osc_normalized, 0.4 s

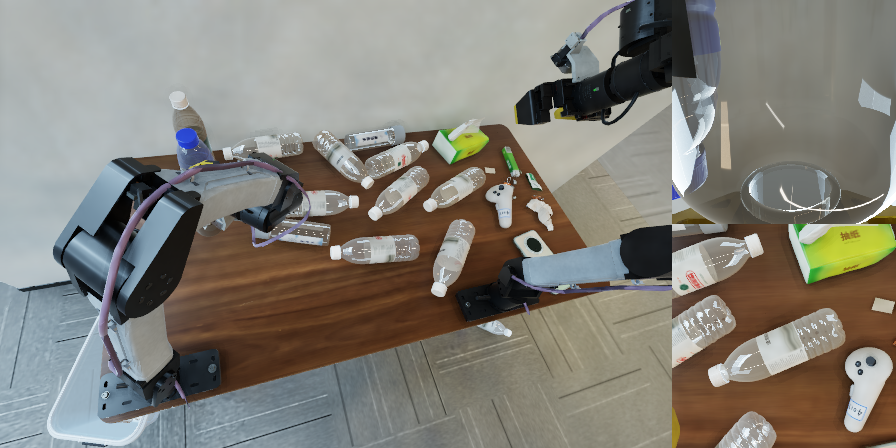R 276 -408 322, 48 1 -88, 0 -100 -1, 94. L 322 266 189, 66 74 -13, -74 67 1, 31. Camera -69 145 687, 43 -23 -87, -24 -96 13

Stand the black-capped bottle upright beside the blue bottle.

[0.062, 0.012, -0.015, 0.025, -0.035, -0.092, -1.00, -0.003, -0.005, -0.001, -0.003, 0.013, -0.005, 0.01]
